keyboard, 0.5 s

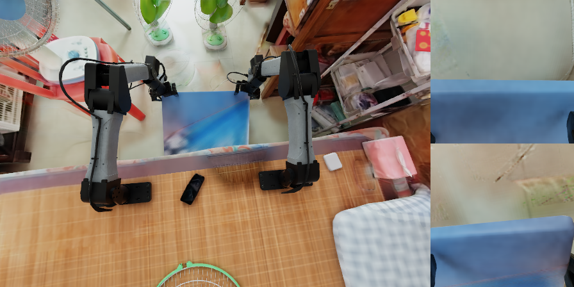R 197 776 457, -23 97 5, 96 23 -15, 98. L -235 776 436, 22 97 7, 96 -23 18, 98. Camera 920, 4 98 21, 100 -4 0

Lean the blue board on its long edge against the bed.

R> a4 r34 s6 q6 j2 L> d3 r35 s7 e5 l2
